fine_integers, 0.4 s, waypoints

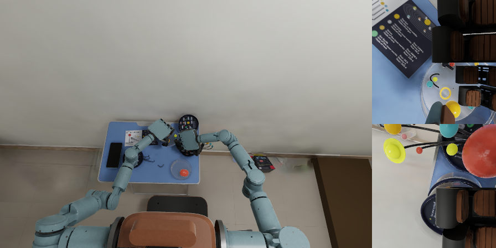R 517 -95 79, 51 -51 -70, -40 -85 33, 137, tips -79 -45 123, -121 -198 98, -97 -212 92, -14 -81 61, 5 -92 53. L 544 74 60, -14 16 -98, 94 -29 -18, 17, tips -72 82 100, -70 110 106, -45 115 102, -12 83 62, 8 92 53. Camera 67 -44 1285, 42 0 -91, 3 -100 2
51673,-9456,7944,25041,-3860,8655,13659,-7928,-4549,12303,-12144,-19799,9761,-9704,-21174,9188,-1407,-8131,6127,537,-9215,5324,54363,7422,5957,-23657,-17251,195,1702,-7198,8236,10011,-7026,11026,10574,-4544,11466,10210,-1203,8257,6185,835,9182,5337

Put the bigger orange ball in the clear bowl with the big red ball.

51672,-9450,7958,25043,-3857,8661,13817,-7952,-4626,12287,-12084,-19710,9842,-9684,-21142,9220,-1408,-8148,6167,536,-9200,5281,46802,8962,10608,-23723,-16772,-1310,1483,-7225,8242,10013,-7039,11059,10591,-4550,11484,10221,-1203,8259,6186,835,9165,5288
